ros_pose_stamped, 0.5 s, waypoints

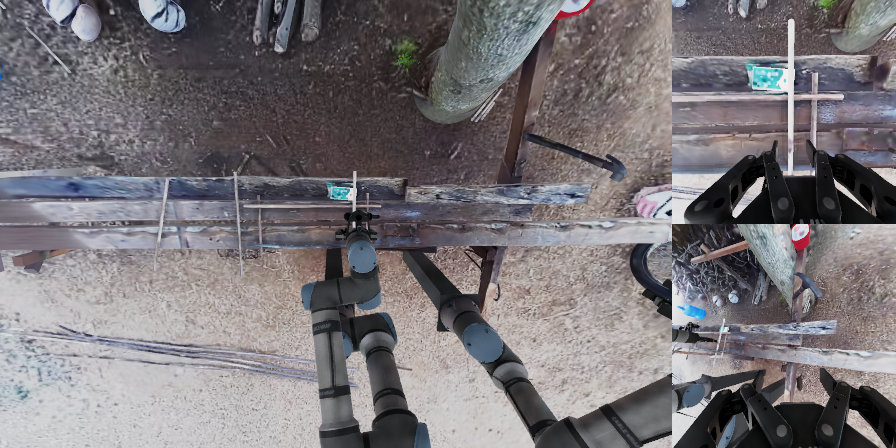R 288 -575 400, 32 38 -87, 12 -93 -36, 87. L 365 177 66, 1 0 -100, -1 -100 0, 48. Camera 618 251 1147, -21 -1 -98, -1 -100 1
right_pose: {position: {x: 0.2876, y: -0.5755, z: 0.4002}, orientation: {x: -0.967, y: -0.028, z: -0.169, w: 0.190}}
right_gripper: {position: 0.0875}
left_pose: {position: {x: 0.3646, y: 0.1774, z: 0.0659}, orientation: {x: -1.000, y: 0.004, z: -0.005, w: 0.001}}
left_gripper: {position: 0.0476}

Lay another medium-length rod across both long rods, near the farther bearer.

right_pose: {position: {x: 0.2876, y: -0.5754, z: 0.4003}, orientation: {x: -0.967, y: -0.029, z: -0.169, w: 0.188}}
right_gripper: {position: 0.0876}
left_pose: {position: {x: 0.3647, y: 0.1774, z: 0.0901}, orientation: {x: -1.000, y: 0.003, z: -0.007, w: 0.002}}
left_gripper: {position: 0.0470}
